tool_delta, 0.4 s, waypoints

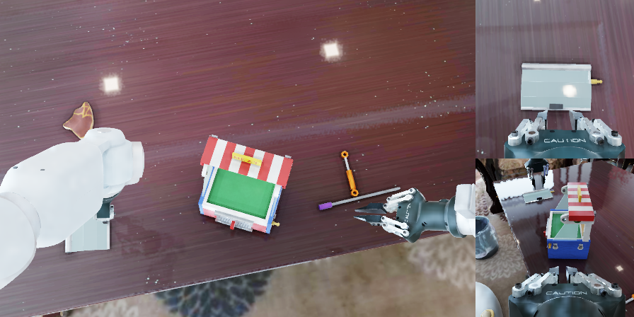R 227 970 263, -74 64 20, 26 0 97, 12. L -279 1073 302, -24 97 0, -10 -3 99, 34. Camera 1148, 0 93 36, 100 0 0

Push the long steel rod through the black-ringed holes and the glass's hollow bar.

R500500500500500500501 L485498499500518502501
